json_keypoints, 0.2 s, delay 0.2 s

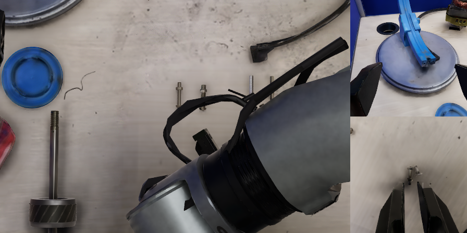R 143 -29 24, 11 -18 -98, -85 -53 0, 12. L 286 224 92, 93 -21 -31, -22 -98 2, 82. Camera 172 -2 694, 5 4 -100, 5 -100 -4
{"right": {"points": [129.9, -7.8, 141.8, 156.5, -20.5, 24.3, 129.1, -37.8, 24.4]}, "left": {"points": [174.8, 249.4, 129.2, 274.7, 174.0, 92.7, 297.0, 273.3, 90.6]}}

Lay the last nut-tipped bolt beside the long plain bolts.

{"right": {"points": [131.7, -7.5, 133.5, 158.8, -20.2, 16.1, 131.2, -37.6, 16.2]}, "left": {"points": [174.9, 249.3, 129.3, 274.7, 173.7, 93.0, 297.2, 273.0, 90.8]}}
